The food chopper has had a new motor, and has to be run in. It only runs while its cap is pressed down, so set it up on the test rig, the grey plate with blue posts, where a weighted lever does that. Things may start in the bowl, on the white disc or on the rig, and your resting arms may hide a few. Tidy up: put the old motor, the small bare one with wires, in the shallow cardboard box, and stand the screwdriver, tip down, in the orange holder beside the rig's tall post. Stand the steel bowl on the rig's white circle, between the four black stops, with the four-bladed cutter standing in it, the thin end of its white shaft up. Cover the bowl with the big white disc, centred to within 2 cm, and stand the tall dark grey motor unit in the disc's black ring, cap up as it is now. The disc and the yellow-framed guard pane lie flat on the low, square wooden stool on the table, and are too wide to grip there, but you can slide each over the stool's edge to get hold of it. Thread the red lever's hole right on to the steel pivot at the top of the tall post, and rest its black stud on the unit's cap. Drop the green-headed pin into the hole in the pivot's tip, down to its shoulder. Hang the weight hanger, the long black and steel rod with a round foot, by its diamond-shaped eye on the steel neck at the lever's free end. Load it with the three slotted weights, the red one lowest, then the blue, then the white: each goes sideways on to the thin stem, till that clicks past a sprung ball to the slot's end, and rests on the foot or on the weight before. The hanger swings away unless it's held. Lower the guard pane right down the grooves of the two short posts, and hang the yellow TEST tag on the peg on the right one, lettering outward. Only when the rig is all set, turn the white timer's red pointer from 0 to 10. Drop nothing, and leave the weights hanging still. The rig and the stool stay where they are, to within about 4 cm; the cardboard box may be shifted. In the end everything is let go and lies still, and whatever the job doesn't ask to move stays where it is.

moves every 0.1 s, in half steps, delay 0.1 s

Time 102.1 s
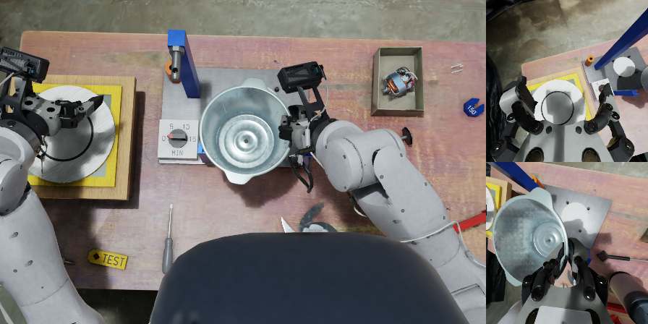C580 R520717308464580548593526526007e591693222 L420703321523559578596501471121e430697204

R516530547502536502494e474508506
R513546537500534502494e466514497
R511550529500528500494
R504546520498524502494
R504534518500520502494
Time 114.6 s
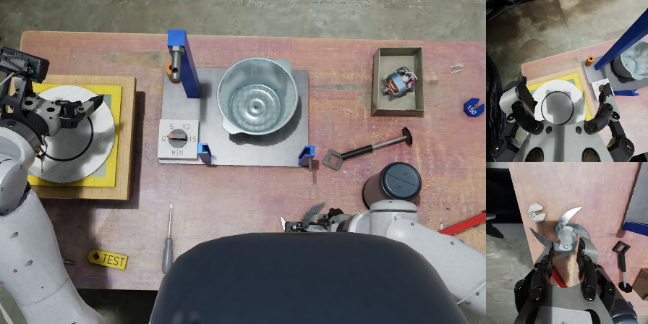C580 R538747251466594501503500600044e622671206 L420703321523559578596501471121e430697204

R502516500
R502516500
R502516500
R502510500500502498460
R502504500500502500460
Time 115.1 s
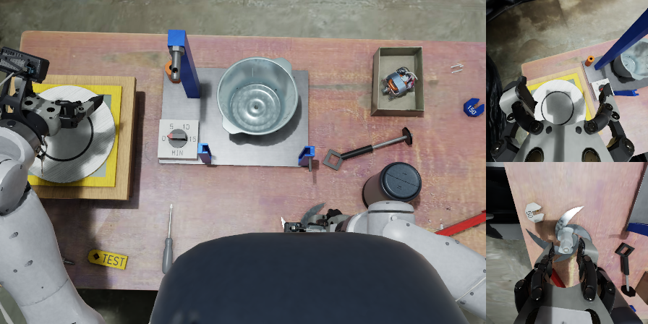C580 R538750251466594501503500600037e622672206 L420703321523559578596501471121e430697204

R502502502500502500470
R504500502500502500478
R504500504500502498478
R504502504500500498478
R502500504
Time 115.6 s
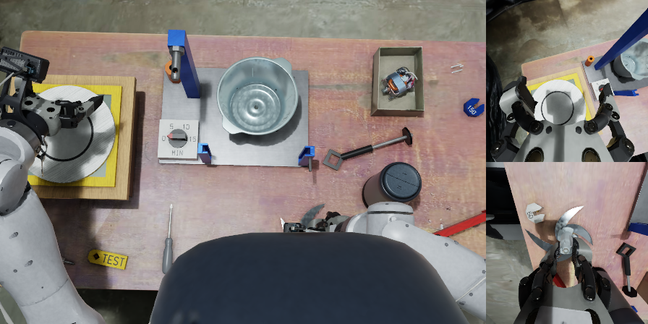C580 R537750251466594501504500600022e622673205 L420703321523559578596501471121e430697204

R502500504
R502500504
R502500504
R502500504
R502502502
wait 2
R500462504
R501422506
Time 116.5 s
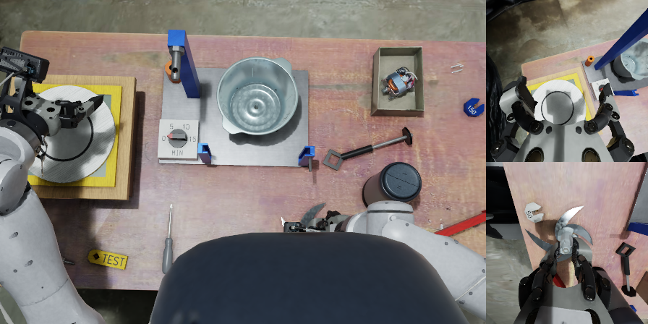C580 R538749251467594500504501600022e621672206 L420703321523559578596501471121e430697204

R491398537502504502490
R485396557500506504490
R478396574503504506490
R477396578502504504490
R470410591502506504490
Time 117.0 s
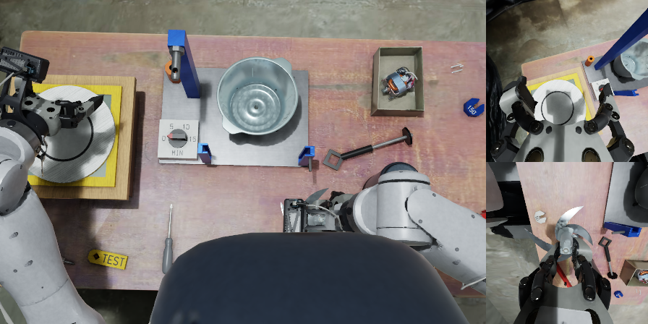C580 R535726260465594498506505600022e621670215 L420703321523559578596501471121e430697204

R462420600503504506490e466486597
R463440587501502506490e471474589
R472458577
R472468567500502500490
R476478546
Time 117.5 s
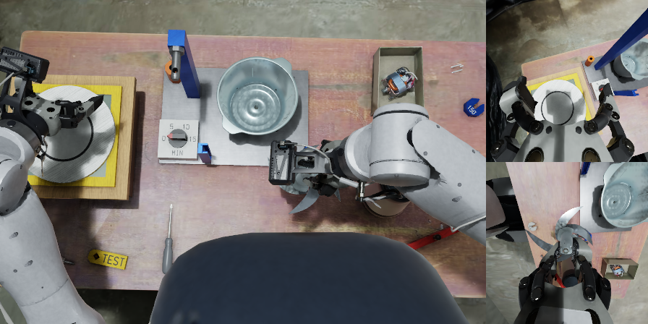C580 R527711280462593498509505599022e613668234 L420703321523559578596501471121e430697204

R476480546e484468546
R473482555e481460554
R474476568500500500490
R478482548
R476486548
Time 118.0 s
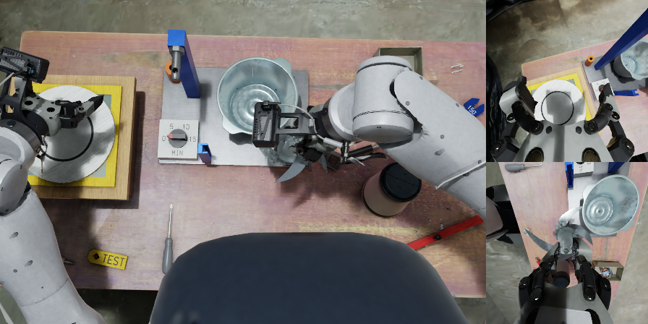C580 R521706293462592498509506599022e605663247 L420703321523559578596501471121e430697204

R471488555502498500490e470460545
R465486565e466450551
R482488550
R480500548502500498490
R473514557504498496490
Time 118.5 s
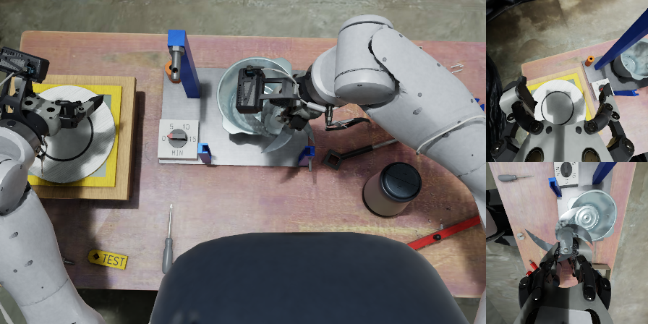C580 R515704307462592498508505600022e597656256 L420703321523559578596501471121e430697204

R467518563e451466538
R475510540e472458528
R489520541504500496490
R486536545506500496490
R481540540
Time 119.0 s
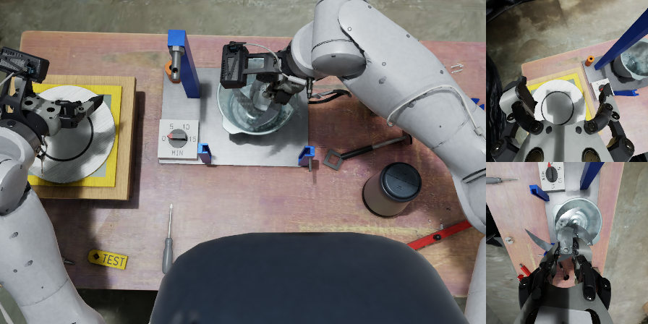C580 R510709320464593501508502600022e588651263 L420703321523559578596501471121e430697204

R482534530502500496490e463490515
R489522517e477484512
R497518510
R499520508
R498524504
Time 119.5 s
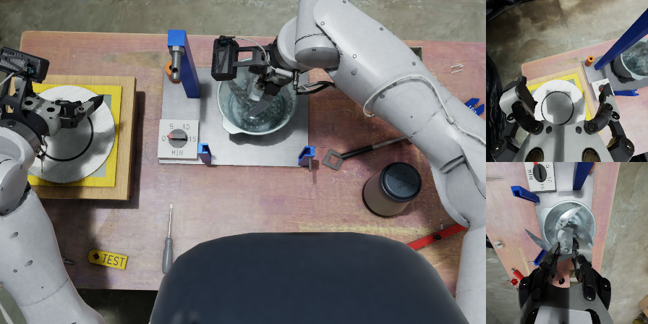C580 R507715325466594502508500600022e581650265 L420703321523559578596501471121e430697204

R496522502
R498518502
R498516502
R498516502
R498516500
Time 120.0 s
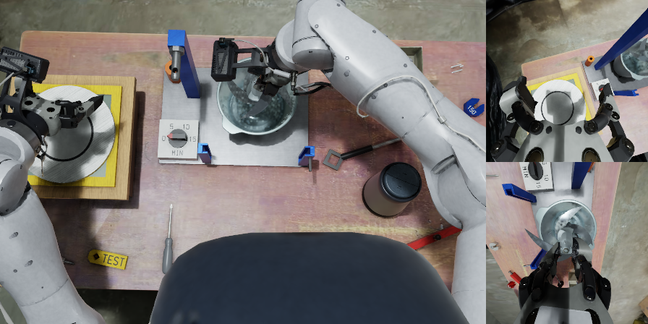C580 R506720326466594502508500600022e579652265 L420703321523559578596501471121e430697204

R498514500
R500510500
R500504498
hold
hold
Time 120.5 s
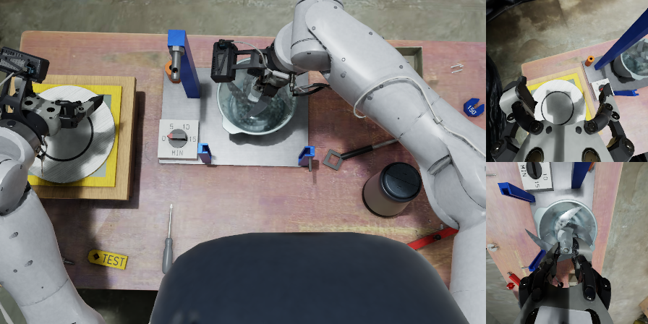C580 R506722327466594502508500600022e578653265 L420703321523559578596501471121e430697204

R500508498
R500514500
R500516500
R500516500
R500516498
R500516498
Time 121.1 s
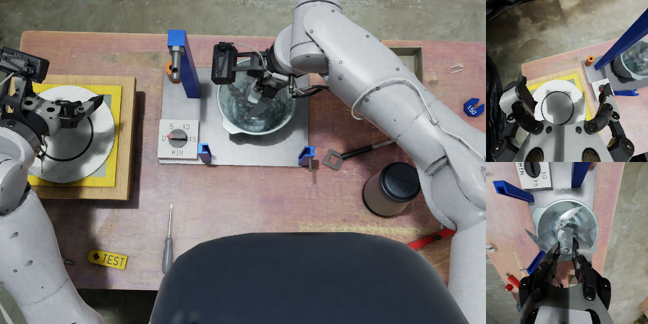C580 R506725327466594502508500600022e577654265 L420703321523559578596501471121e430697204

R500516500
R500516500
R500516498
R500516498
R500516500
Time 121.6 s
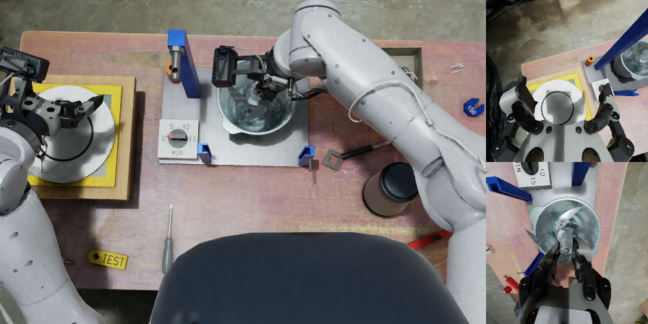C580 R506728327466594502508500600022e576655265 L420703321523559578596501471121e430697204

R500516500
R500510498
R500510498e500492502
R500512500e498492502
R504514504
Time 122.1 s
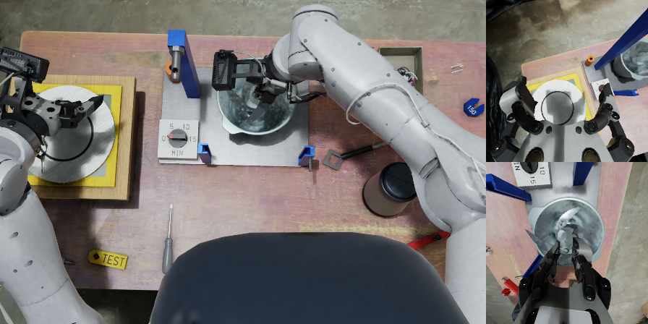C580 R506731326466594502507501600022e576655265 L420703321523559578596501471121e430697204

R500514502
R500514500
R500516500
R500516500
R500516498
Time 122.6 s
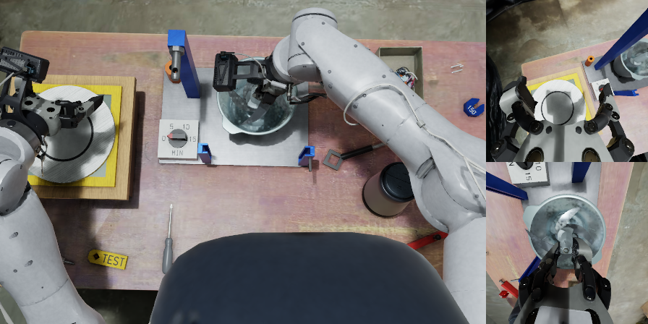C580 R506735327466594502508500600022e574656265 L420703321523559578596501471121e430697204

R500516498
R500516500
R500516500
R500516498
R500510498
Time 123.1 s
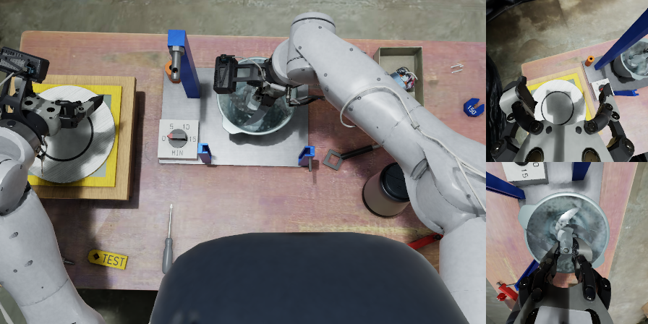C580 R506738327466594502508500600022e573657264 L420703321523559578596501471121e430697204

R500510498
R500512500e496494502
R500516498e494494503
R502514504
R500512504
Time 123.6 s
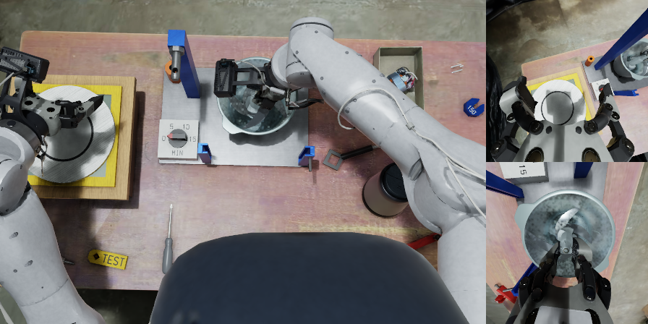C580 R506741326466594502507501600022e572657265 L420703321523559578596501471121e430697204

R500514500
R500516498
R500516498
R500516500
R500516498
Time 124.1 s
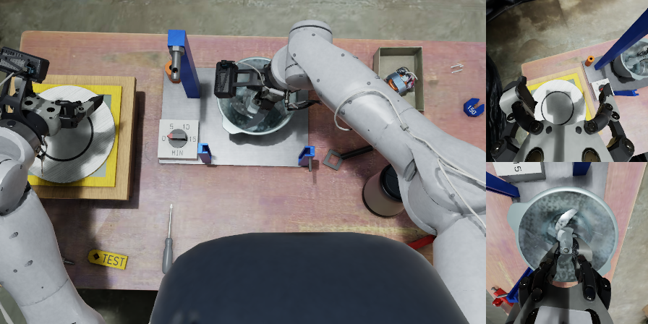C580 R506744327466594502508500600022e570658264 L420703321523559578596501471121e430697204

R500516498
R498516498
R500500500
R500500500
hold
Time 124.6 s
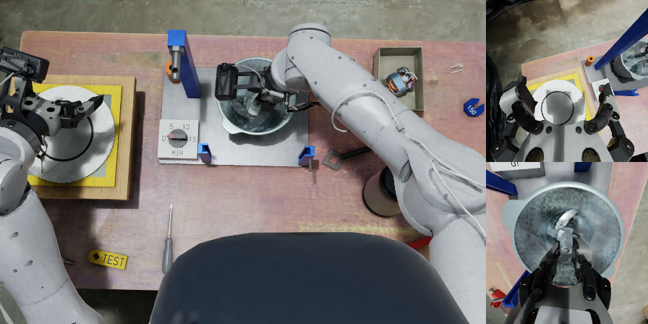C580 R506747326467594502507501600022e569659264 L420703321523559578596501471121e430697204

hold
hold
R500500500500500500516
R500500500500500500516
R500500500500500500513
hold
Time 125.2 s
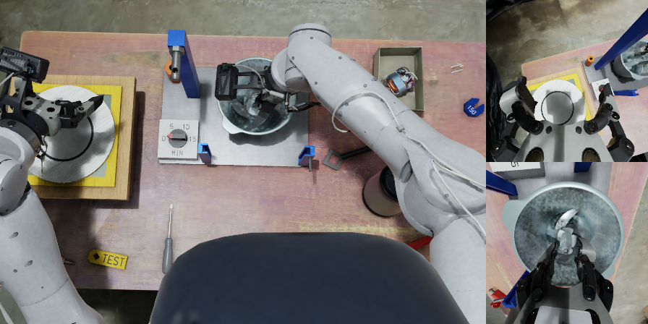C580 R506747326467594502507501600035e569659264 L420703321523559578596501471121e430697204

hold
hold
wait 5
R500470500 L519506492501510508460
R500440500 L539512483501520516460
R499432506 L538512481501520514460
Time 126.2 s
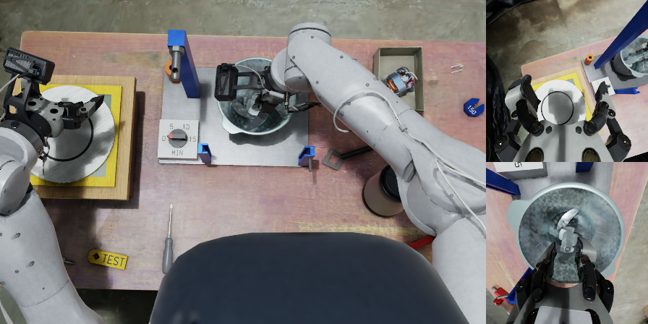C580 R506744326467594501507501600037e572658264 L423704320524559577594505466099e430697203

R526448502502504504500 L538512481503520514460e471494470
R554460495503510506500 L542512480504522518472e463490467
R564470495503512506500 L540516480501522516487
R564476493503512506500 L537512483501520514500
R567478490503514508500 L535512483501518514500
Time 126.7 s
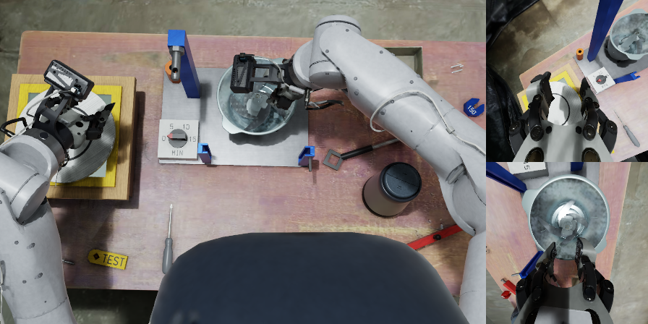C580 R515733325464593505513500599037e586654262 L433707315530561573584518450051e424696196

R575480490503514508500 L539510483501520516500e456484480
R553488491503510506500 L527508488501514510500e448482484
R553488491503510506500 L527512486501514512500
R561484487503512508500 L533512483501518514500
R575484490503516506500 L540510480501520514500e461482491
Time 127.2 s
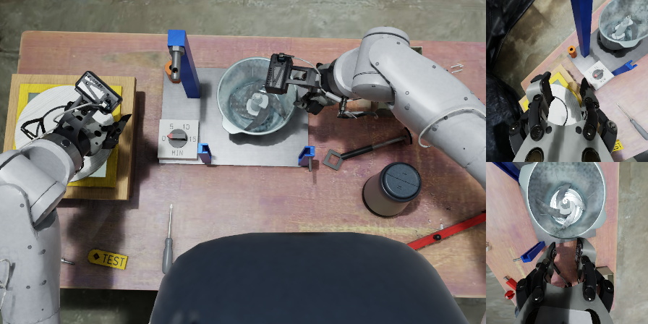C580 R530728322459590511523499597037e602653254 L441709311533564569573528438051e417693193

R553488491500512504500e541506462 L527506488503514510500e457480494
R551486490501510506500e539506461 L527510486501516512500
R561486487503512508500 L533512483501518514500
R575484488503516508500 L539510483503520514500
R555488491501510506500 L527508488501514510500e460480505
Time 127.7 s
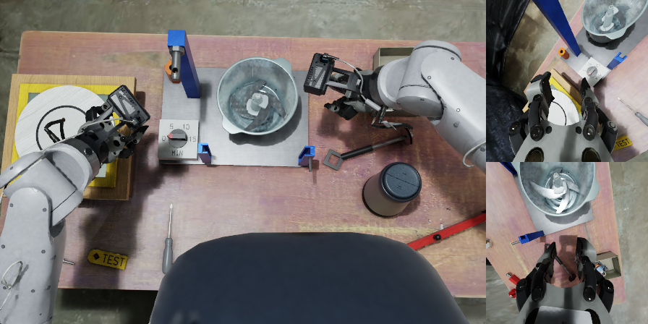C580 R545725319455588518534499594037e615652244 L449712308536567565559537429051e410690193

R553488491502510504500 L527508488501514510500e455476510
R559484489503512506500 L533510483503520514500
R575484488503516508500 L541510482503520514500
R555488491503512506500 L529506487501514510500
R553488487500510504500 L527504490501514510500e469482519
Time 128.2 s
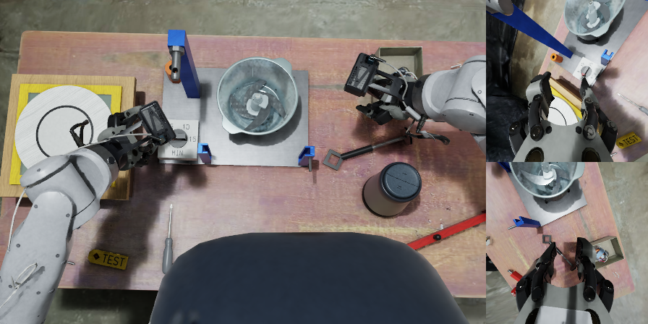C580 R560722317453585524544499590037e624649233 L457714304538570561544544422051e404686195

R559482487503512508500 L529508487503518514500e462476525
R575482488503514508500 L537510483503522514500
R555490489500510504500 L527506488501514510500
R524496496 L527504490503518514500
R502496498 L533508487504528520500e470476543
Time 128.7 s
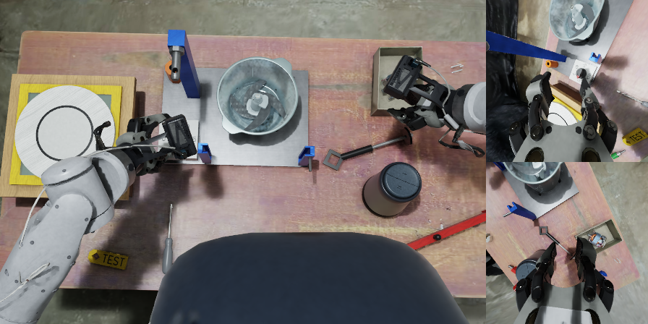C580 R573719314452582530552500585037e629646224 L463717301539573556528549417051e399683200

L533506487504532522500e461466556
L521506490504532526500
L514504495504532526500
L508502499504530524500e473464555
L502502500504530522500e467454555
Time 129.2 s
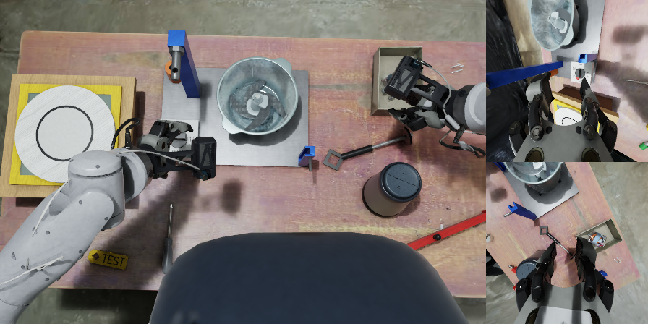C580 R573718314452582530552500585037e629646223 L470718298537580547493553416051e393678210

L496502496504532524500
L493506491504532524500
L495510484504530524500
L491518471504530524500e472454528
L492522458504532524500e468446525
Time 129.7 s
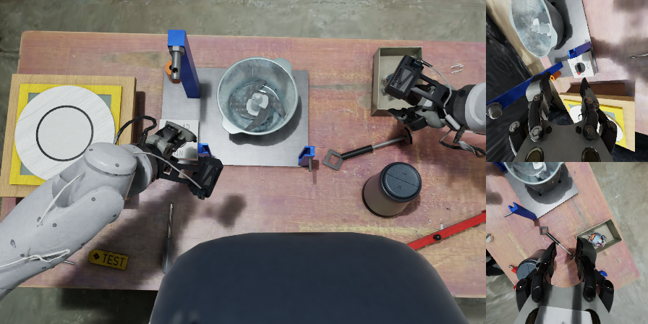C580 R573718314452582530552500585037e629646223 L469720294532586540458551425051e388670219

L485528447504532524500
L489530439504528520500
L490524453501518514500
L492526449499520514500e485468509
L489530443502526520500e485466513
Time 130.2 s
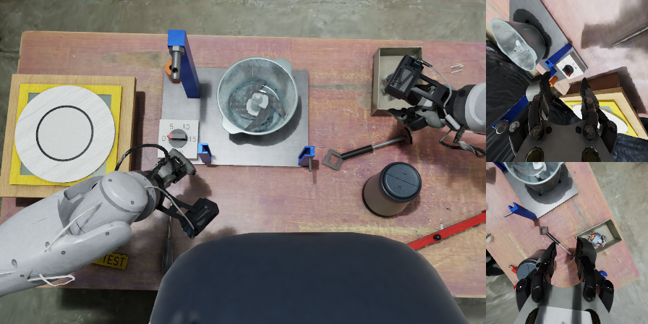C580 R573718314452582530552500585037e629646223 L466727282526590536434543439051e382661221

L490524453501520516500
L492524453501520514500
L489530445504526518500
L492526449499520514500
L492526449499520514500
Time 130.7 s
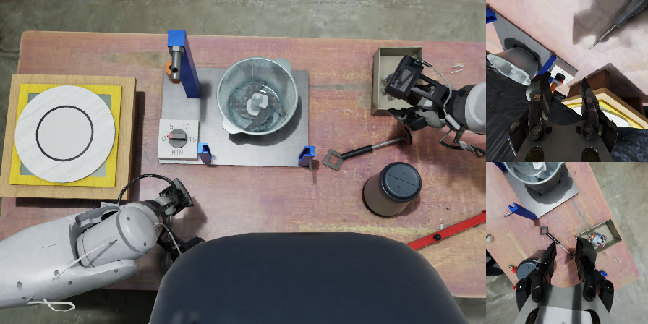C580 R573718314452582530552500585037e629646223 L463734269519592534417533455051e380655223

L487528447504524518500
L490524453501520514500
L490524453501520516500
L489528447504524520500
L494524450501520514500
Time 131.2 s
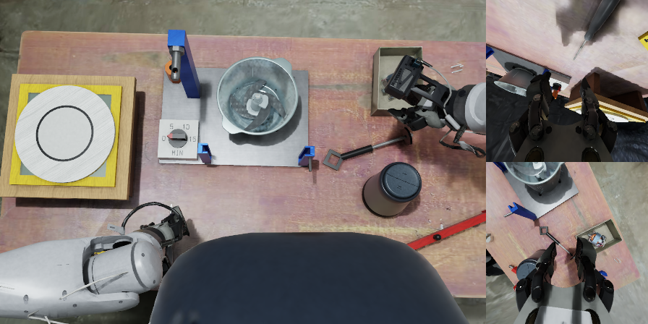C580 R573718314452582530552500585037e629646223 L460741257511594533406521472051e381652229

L492524455501520512500
L490524455501522514500
L490524453501520516500e530502550
L494514474501512510500e525500540
L496512480501512506500
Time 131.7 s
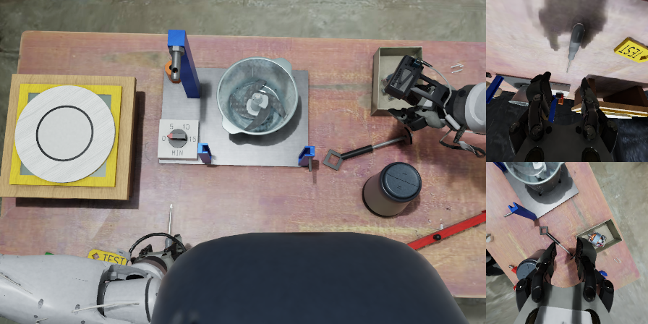C580 R573718314452582530552500585037e629646223 L458747245505594533401509489051e386653238

L494512482503510508500
L494514476501510508500
L496512478501508506500e522504526
L495510486501506506500e522500528
L497508490500506504500
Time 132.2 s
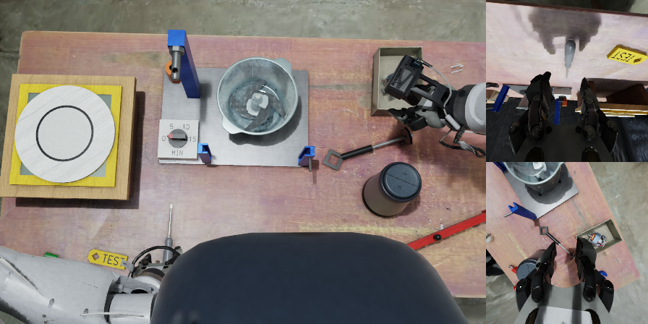C580 R573718314451582530552500585037e629646223 L457750240502594533400504497051e390654244

L497506492500506504500
L497506490500506504500e522500524
L497508486500506504500e529500532
L497506494502504504500
hold
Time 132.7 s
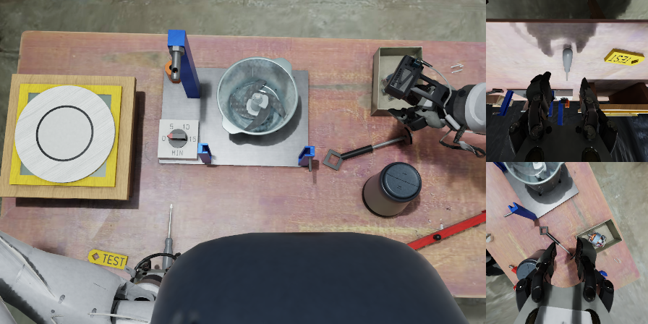C580 R573718314451582530552500585037e629646223 L456751237501594534400500501051e395654249

Le507496509
Le507494511
hold
hold
hold
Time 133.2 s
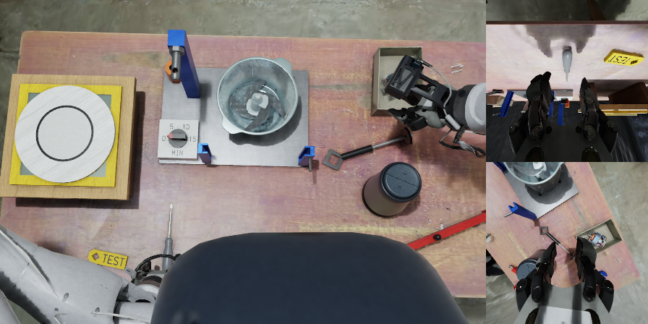C580 R573718314451582530552500585037e629646223 L456752237500594534400500501051e397655250

L498524502500502500500
L498542502
L496544498500504500500e538510527
L498526496e539500533
L496520500
L498522502
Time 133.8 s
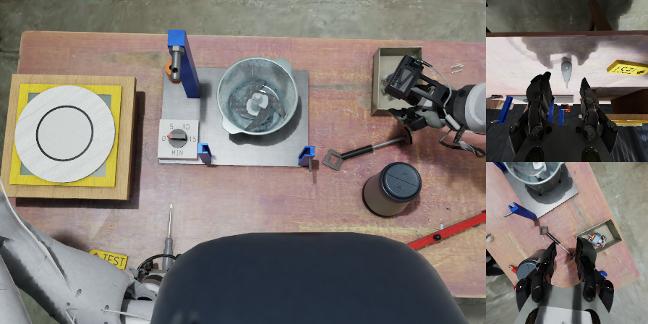C580 R573718314451582530552500585037e629646223 L456759237502594534400501503051e403656255

L500522500e529506516
L500516498e532502519
L500512502
L498512502
L500514498
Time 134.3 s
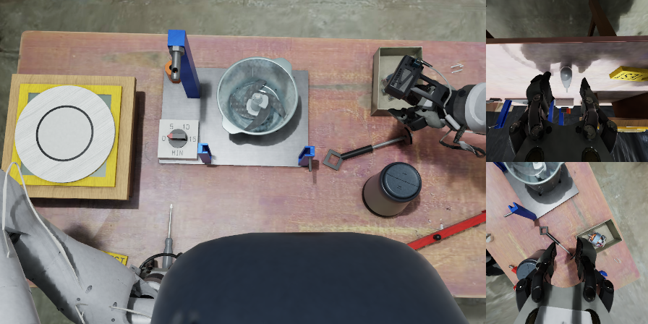C580 R573718314451582530552500585037e629646223 L456764238501594534400500503051e408657258

L500514496e521506510
L502514496e523504512
L500508502
L498502502500502502460
L500500500500500502460
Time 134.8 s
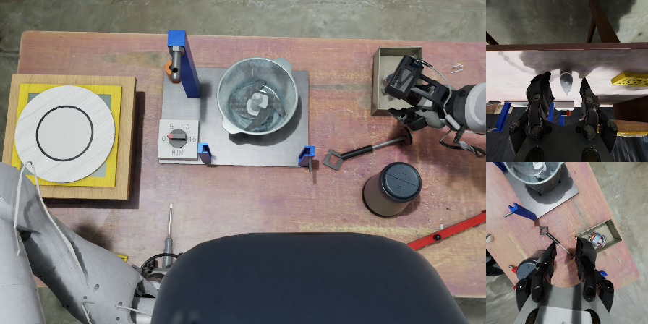C580 R573718314451582530552500585037e629646223 L456766237501594534400500504045e411658259

L500500500500500500462
L502500500500500498476
L500502498500500500476
L500500500500500500476
hold
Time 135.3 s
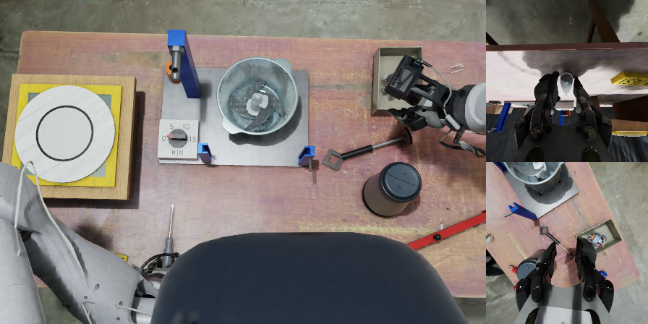C580 R573718314451582530552500585037e629646223 L456766238501594534400500504025e411657259

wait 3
L500462504498498498490
L501424508498496496490
L507424536495486488490
L511440559490476479490
L511450577490472477490
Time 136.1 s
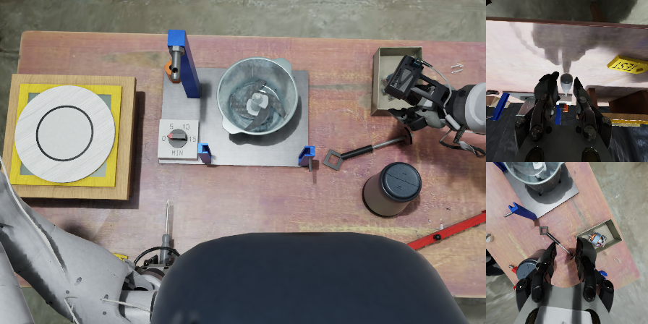C580 R573718314451582530552500585037e629646223 L457755241505596529400506496025e405647260

L508458576490472481490
L507472554497482486490
L506472552497482486490
L507468554490478483490
L505472554495482486490
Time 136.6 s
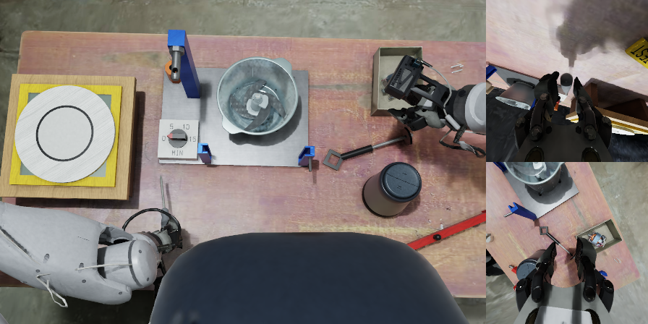C580 R573718314451582530552500585037e629646223 L459746255515596522406521474025e395631256

L505472554495482486490
L507468558490476483490
L505474554497482486490
L502474552497482486490
L505468556490478481490
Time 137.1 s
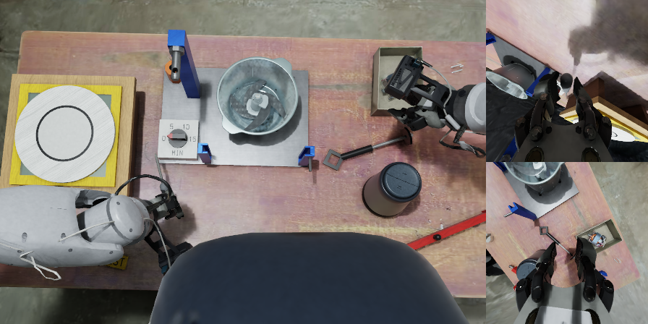C580 R573718314451582530552500585037e629646223 L461739267525595519415531457025e389624250

L503474554495482486490
L501474554495482486490
L503470558490478481490e482502477
L499474556497482486490e484504481
L498476550495480486490
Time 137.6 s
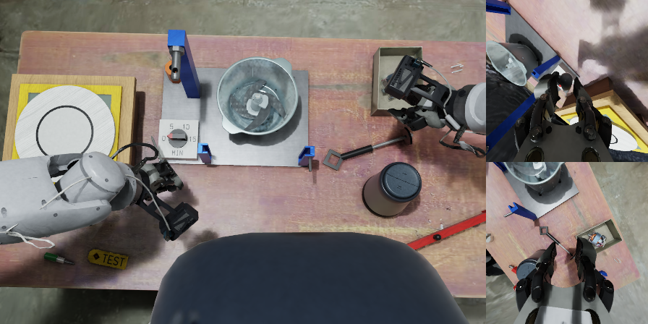C580 R573718314451582530552500585037e629646223 L462732280536592517429539441025e385622245

L503472554490478481490
L498474552495482486490
L496474552495482486490
L499470558492478481490
L495476555497482484490
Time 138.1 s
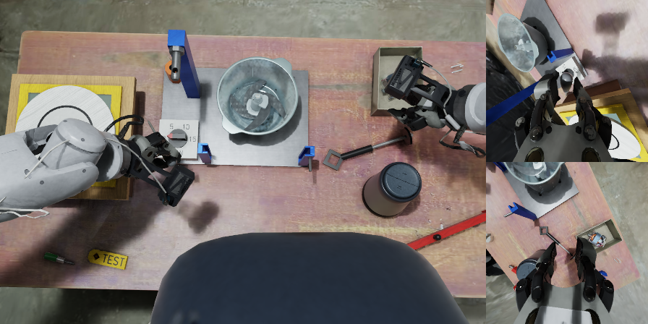C580 R573718314451582530552500585037e629646223 L463726292546587517447543427025e383622243

L494476553495482484490
L495472559492478481490
L494476553495482486490e498514498
L494478551495482484490e500516500
L495474559494478478490
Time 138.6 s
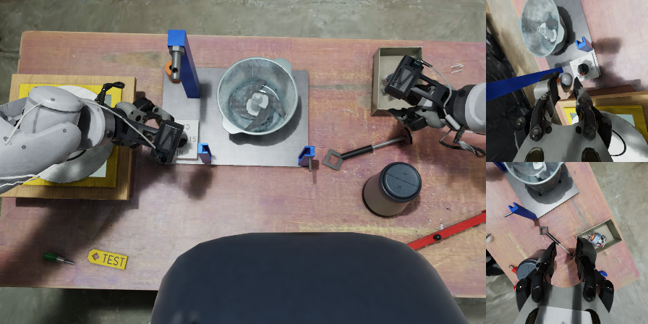C580 R573718314451582530552500585037e629646223 L462719306556580521467545417024e383623243

L490480553495482484490
L494478553495484484490
L493474561492480481490
L492478553495482486490
L492478551495482484490
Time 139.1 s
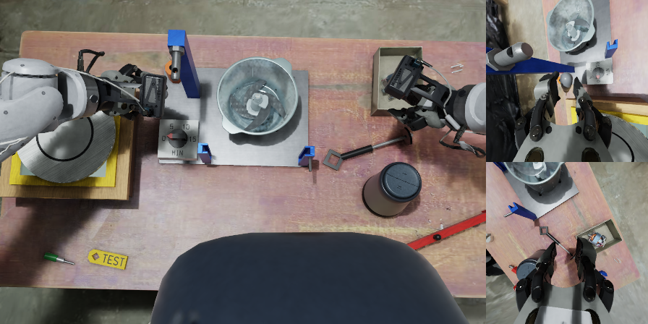C580 R573718314451582530552500585037e629646223 L460712320564571528490544411024e385625245

L493474557492480481490e507518509
L490480551495482484490e507518507
L496482552494480480490
L497480558490476477490
L497488554488474475490
